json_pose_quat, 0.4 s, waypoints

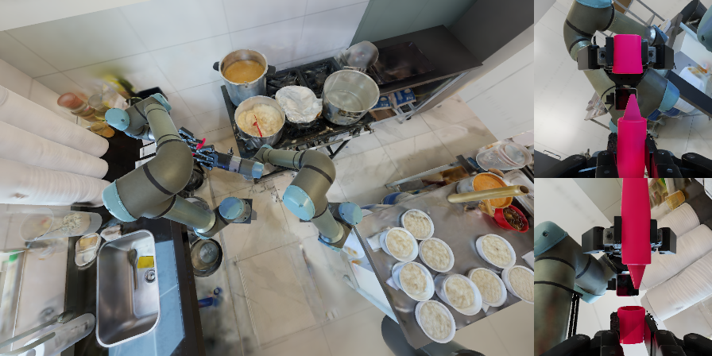R 220 463 378, 16 97 20, -51 25 -83, 24. L 295 470 332, -12 -97 -21, -51 24 -83, 26. Camera -67 105 996, 29 3 -96, 4 -100 -2
{"right": {"position": [0.220, 0.463, 0.378], "rotation": [0.757, -0.592, 0.226, 0.157], "gripper": 0.024}, "left": {"position": [0.295, 0.470, 0.332], "rotation": [0.211, 0.172, -0.759, 0.592], "gripper": 0.026}}

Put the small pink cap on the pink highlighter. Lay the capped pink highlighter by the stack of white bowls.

{"right": {"position": [0.221, 0.463, 0.374], "gripper": 0.000}, "left": {"position": [0.295, 0.470, 0.331], "rotation": [0.212, 0.172, -0.758, 0.592], "gripper": 0.000}}
